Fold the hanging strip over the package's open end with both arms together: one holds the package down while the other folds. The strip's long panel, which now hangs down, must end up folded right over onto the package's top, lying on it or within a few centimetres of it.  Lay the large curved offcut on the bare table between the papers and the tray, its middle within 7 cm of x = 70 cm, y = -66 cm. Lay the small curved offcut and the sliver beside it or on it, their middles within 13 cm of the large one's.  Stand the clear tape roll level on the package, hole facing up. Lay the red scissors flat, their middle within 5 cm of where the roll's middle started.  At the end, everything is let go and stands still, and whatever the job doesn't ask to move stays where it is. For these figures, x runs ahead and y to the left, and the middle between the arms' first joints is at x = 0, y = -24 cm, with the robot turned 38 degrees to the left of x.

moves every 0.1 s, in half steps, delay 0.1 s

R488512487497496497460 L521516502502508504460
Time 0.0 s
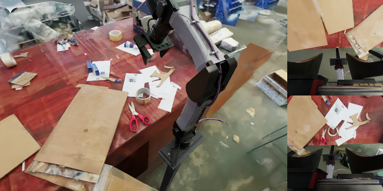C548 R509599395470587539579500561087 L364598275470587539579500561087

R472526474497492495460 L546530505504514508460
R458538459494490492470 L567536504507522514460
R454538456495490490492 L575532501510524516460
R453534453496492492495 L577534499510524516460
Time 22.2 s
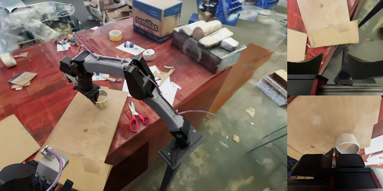C548 R436653378482598510556501583006 L429639283509577563589522461087

R513546488496498489494
R512542489496498489494
R512540489496498489494
R510536488498498490494
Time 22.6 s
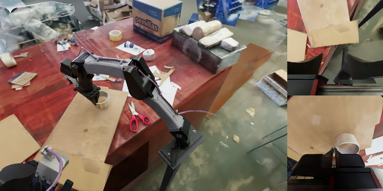C548 R437655378483598510556501583006 L429639283509577563589522461087

R510536488498498490494
R508532491498498490528
R504522495498500493528
R503516500498500496521
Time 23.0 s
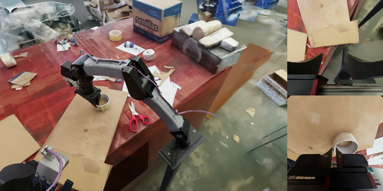C548 R438657376486599509555500583022 L429639283509577563589522461087

R503510500
R503504500
hold
hold
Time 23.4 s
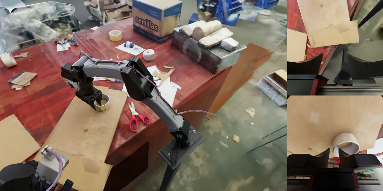C548 R438659376487599509555500583033 L429639283509577563589522461087

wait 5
R503474500
R504448498
R506424500
R495406506505502510500
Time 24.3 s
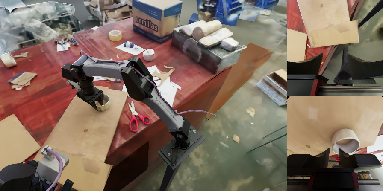C548 R441658375491599507555499583033 L429639283509577563589522461087

R518420507505510510519
R538432508505516510519
R563444506505522507511
R573444512505528510500
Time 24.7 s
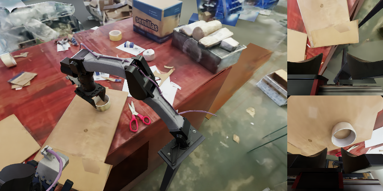C548 R443650374492599507556499583051 L429639283509577563589522461087

R580452517505532510500
R584462519506534508500
R583476513505534507500
R582486512505534507500
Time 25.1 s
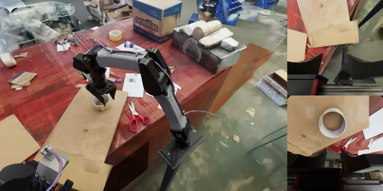C548 R456646375492599509567499575051 L429639283509577563589522461087

R578498511505534507500
R575508511505534507500
R568518510505534504500
R563524509505534504500
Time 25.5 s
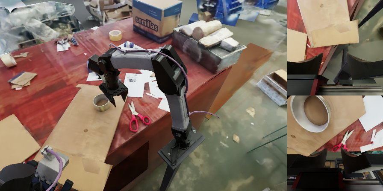C548 R470650375493599511579499562051 L429639283509577563589522461087

R542512509505524504500
R536510510505522504500
R529508512505520507500
R533510510505520507500
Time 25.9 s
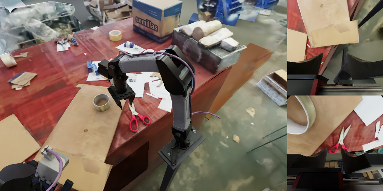C548 R477657375495599512585498552051 L429639283509577563589522461087

R526502509506516505500
R521496510506514505500
R517494511506514505500
R518494513506514505500
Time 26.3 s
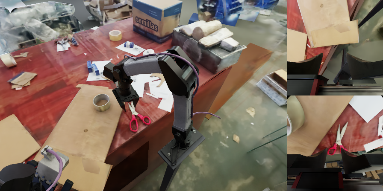C548 R481661375495599512588498547051 L429639283509577563589522461087

R517494511506512505500
R514494512506512505500
R514494512506510505500
R514494512505510504500
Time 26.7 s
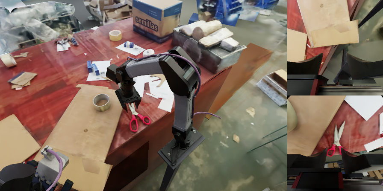C548 R483663375496599512590498544051 L429639283509577563589522461087

R512490510505510504500
R507484511506508505500
R502482513505506507500
R501480511505506507500
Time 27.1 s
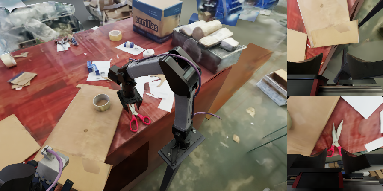C548 R485665375497599512591498541051 L429639283509577563589522461087

R501480511505506507500
R499480510505504507500
R501484508506504505500
R500492506
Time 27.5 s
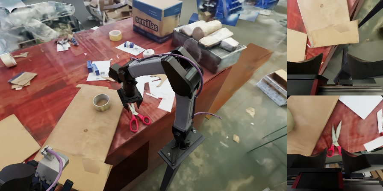C548 R485663376495599514592499540051 L429639283509577563589522461087

hold
hold
hold
R502518501
R499532502500502500500
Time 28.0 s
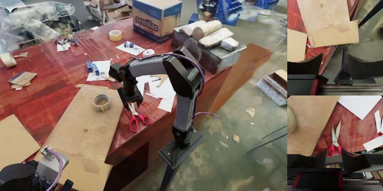C548 R485662377494599515592500539051 L429639283509577563589522461087

R503536500
R505536497
R505536497497502495500
R504536495495502493500
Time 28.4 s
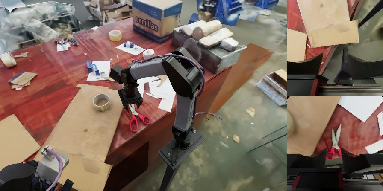C548 R484666378492598517592501538051 L429639283509577563589522461087

R504534495495502493500
R504532495494500495500
R504530495495500496500
R504532495495500496500
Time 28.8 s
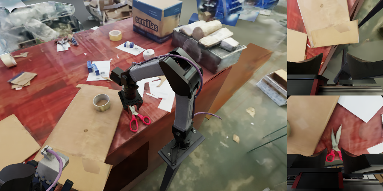C548 R484669378492598517593501537051 L429639283509577563589522461087

R505528494495498493500
R505522494495498493500
R504516495495500496500
R504514495495500496500
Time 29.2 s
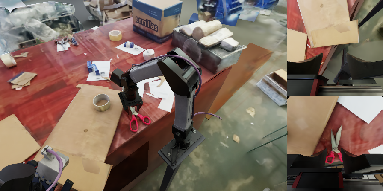C548 R484671378493598517593500537051 L429639283509577563589522461087

R504514495495498496500
R502514494495498496500
R502512494
R501508496
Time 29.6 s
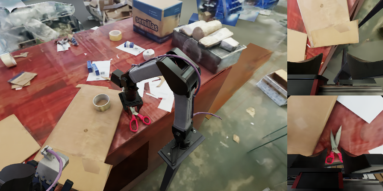C548 R485672377494599516593500537051 L429639283509577563589522461087

R500506497
R500506497
R500504497
R500506497
R500506497
R500506497
R500506497498500499460
R500506497498500499460
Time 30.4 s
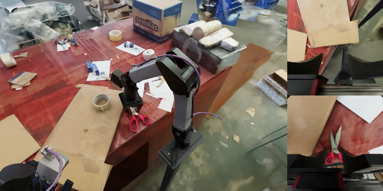C548 R485672377494599516593500537043 L429639283509577563589522461087

R501506496498500499465
R501506496498498499473
R501504496498498499473
R501506496498498499473
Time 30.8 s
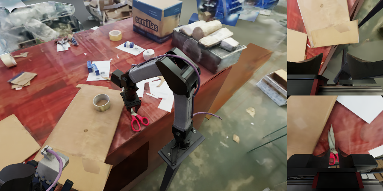C548 R485672378494599516593499537027 L429639283509577563589522461087

R501506496
R501504496
R501506496
R501506496
R501504496
R501504496
R501506496
R501506496
R501480496
R501456496
R496434499
R480412512504500508490
R469420521510500513490
R470438520510500516490
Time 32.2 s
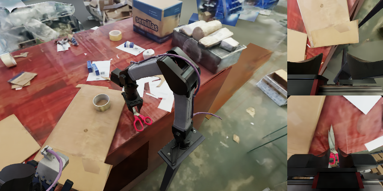C548 R488668375501599511593495537027 L429639283509577563589522461087

R477456515510500513490
R481462510508498512490
R488462532507496511490
R497462553507492511490
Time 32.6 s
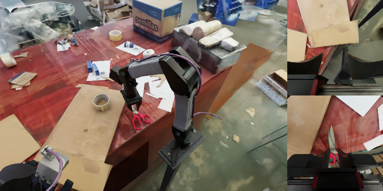C548 R487665376500599512593496537027 L429639283509577563589522461087

R507468572507488511490
R513478574505482507490
R513484574503478505490
R513490574502476504490
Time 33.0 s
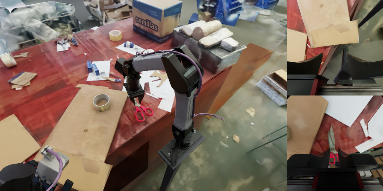C548 R490662387497599515592497538027 L429639283509577563589522461087

R516492574500476503490
R515492575500476503490
R512498570502476504490
R511506559499478504490
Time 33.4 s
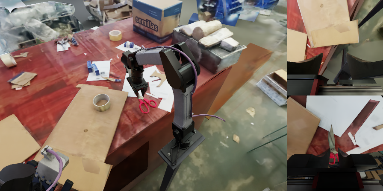C548 R494662398495599514590498544027 L429639283509577563589522461087

R505506544499482504490
R495512530502486504490
R489516519503488505490
R487518512503492505490
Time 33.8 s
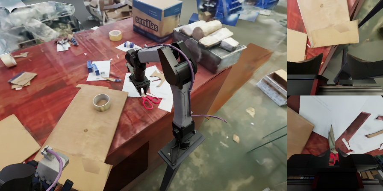C548 R497665404495599514587498550027 L429639283509577563589522461087

R495522503497494503490
R498524496496496502490
R502528491494496500490
R502528491496496499490
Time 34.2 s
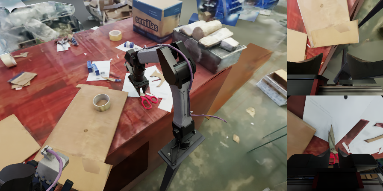C548 R495666406492598516586499551027 L429639283509577563589522461087

R503530490496496499490
R502524491
R503518490496498499490
R502514491
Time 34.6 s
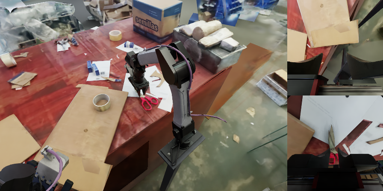C548 R495669406492598516586499551027 L429639283509577563589522461087

R502512491
R504510493
R502510494
R502508494
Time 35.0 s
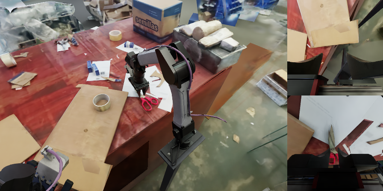C548 R495669406492598516586499551027 L429639283509577563589522461087

R501506496497498500516
R500504497497498500516
R498502499497498500513
hold
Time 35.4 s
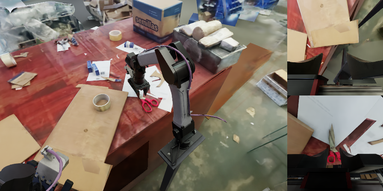C548 R496670405492599514585499552041 L429639283509577563589522461087

hold
R500496503
R500496503
R500496503
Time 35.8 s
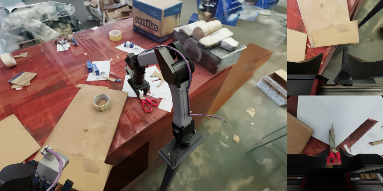C548 R496671405492599513585500553042 L429639283509577563589522461087

R497496503
R497496503
R496496505
R496496505
R496496505
R496496505
R497496503
hold
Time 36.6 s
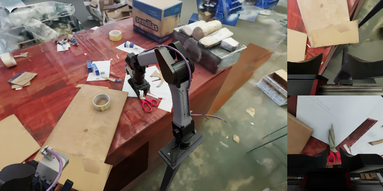C548 R496671405493599513585500553042 L429639283509577563589522461087

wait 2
R499474502
R499448502
R506434521505494504515
R512430539509490508515
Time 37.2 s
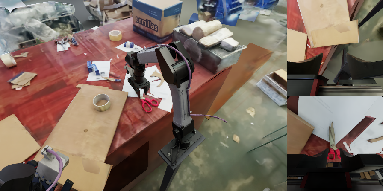C548 R496667405494599510585499553044 L429639283509577563589522461087

R525444558511482509509
R533458570512476510500
R537474571511470509500
R538486569508466506500
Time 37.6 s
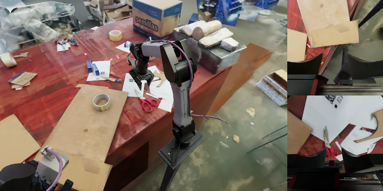C548 R500659414489598515582500558056 L429639283509577563589522461087

R538498566505464507500
R538504566503462505500
R538504566505462507500
R534504568506462508500
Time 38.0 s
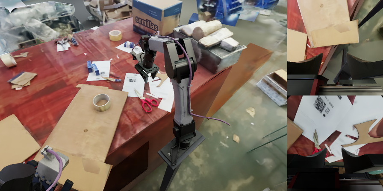C548 R507658425484597516574501567056 L429639283509577563589522461087

R533508567505462507500
R533510567505464507500
R519510545503472505500
R517510538505474507500
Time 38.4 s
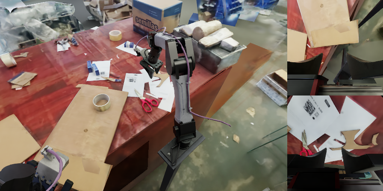C548 R514659438479596516562501579056 L429639283509577563589522461087

R514508536503476505500
R515508539503478505500
R512510529502482504500
R510512522500484506500
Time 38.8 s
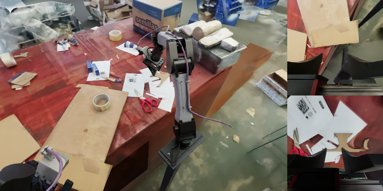C548 R518660445475596515554500584056 L429639283509577563589522461087

R507510519500486506500
R506510518500488506500
R506508515502490504500
R504508514502490504500
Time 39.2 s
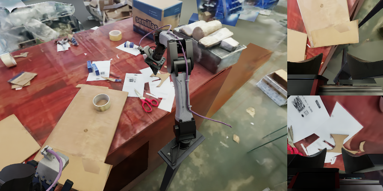C548 R519660448473595515549500587056 L429639283509577563589522461087

R504508514500492503500
R507510514499492504500
R505510510499494504500
R502508504499494504500
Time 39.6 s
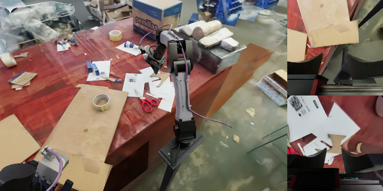C548 R521661451472595515546500589056 L429639283509577563589522461087

R499506502
R496506499
R496506499
R497508497
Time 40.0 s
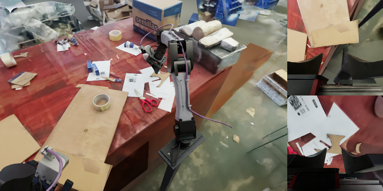C548 R521661451471594515544500590056 L429639283509577563589522461087

R498508499
R498504499
hold
hold
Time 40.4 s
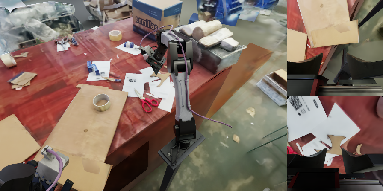C548 R521662451470594514544501590056 L429639283509577563589522461087

hold
R503516503
R503528505
R505538504
R504544495
R505544488494502498500
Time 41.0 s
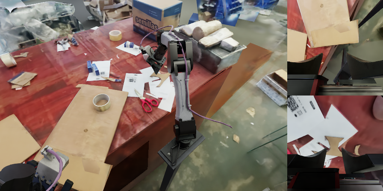C548 R521663453469594516544499590056 L429639283509577563589522461087

R503540487494502498500
R502538486491502498500
R502538486491502498500
R503540487494502498500
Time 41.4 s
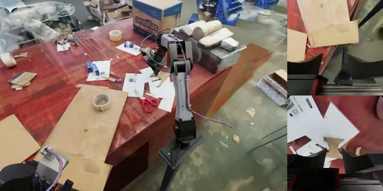C548 R521667454469594516544499590056 L429639283509577563589522461087

R503534487
R503526484494502498500
R503520484494502498500
R503518487
